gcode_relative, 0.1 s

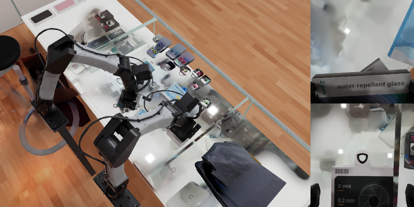R 391 -251 83, 44 0 -90, -2 -100 -1, 97. L 333 13 22, 7 -13 -99, -84 -54 1, 94. Camera -52 -538 1099, 35 38 -86, 73 -68 0

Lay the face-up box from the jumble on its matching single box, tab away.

T1 G91 G1 X0.0 Y0.0 Z0.5 A0.0 B0.0 C0.0 S98.2
T2 G91 G1 X2.1 Y-0.1 Z10.3 A-0.8 B-1.0 C0.9 S82.3
